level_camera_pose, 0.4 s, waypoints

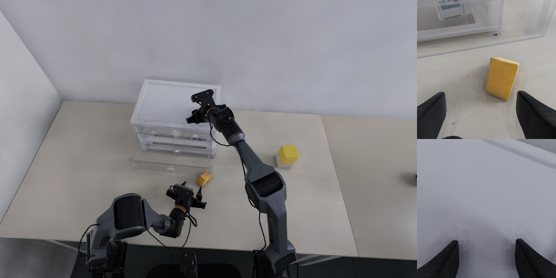R -12 773 620, -33 67 66, 89 0 45, 50. L -44 968 369, 28 46 85, 94 3 -33, 63. Camera 1016, 2 84 53, 100 -3 0
R497693405467567566589500545050 L489742342528546585594503467063

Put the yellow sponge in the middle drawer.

R497697404468571563589501545050 L493743341532543584593501464064
